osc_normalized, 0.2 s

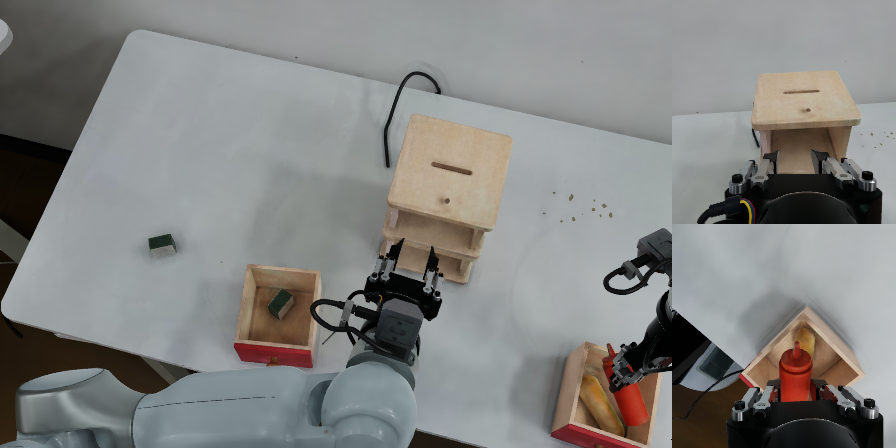R 390 -367 131, -23 3 -97, 63 -75 -17, 33. L 477 -58 222, 85 -5 -52, -7 -100 -1, 39. Camera 109 -39 1094, 39 10 -91, 24 -97 0

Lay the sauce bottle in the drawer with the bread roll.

[-0.002, -0.004, -0.162, -0.007, -0.001, 0.002, 1.00, -0.005, 0.173, -0.052, 0.042, 0.062, -0.078, 0.13]
